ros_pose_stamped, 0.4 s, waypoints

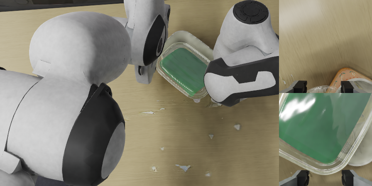R 508 -251 77, 0 0 -100, 93 -37 -1, 44. L 576 -80 80, -6 -13 -99, 93 -36 -1, 44. Camera 85 11 962, 41 -4 -91, -10 -100 0
right_pose: {position: {x: 0.5077, y: -0.2511, z: 0.0766}, orientation: {x: -0.826, y: -0.563, z: 0.001, w: 0.002}}
right_gripper: {position: 0.0441}
left_pose: {position: {x: 0.5757, y: -0.0799, z: 0.0799}, orientation: {x: 0.823, y: 0.563, z: -0.062, w: 0.038}}
left_gripper: {position: 0.0439}

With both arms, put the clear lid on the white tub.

right_pose: {position: {x: 0.5098, y: -0.2473, z: 0.0778}, orientation: {x: -0.827, y: -0.563, z: -0.001, w: 0.003}}
right_gripper: {position: 0.0452}
left_pose: {position: {x: 0.5765, y: -0.0836, z: 0.0804}, orientation: {x: 0.823, y: 0.563, z: -0.063, w: 0.040}}
left_gripper: {position: 0.0451}
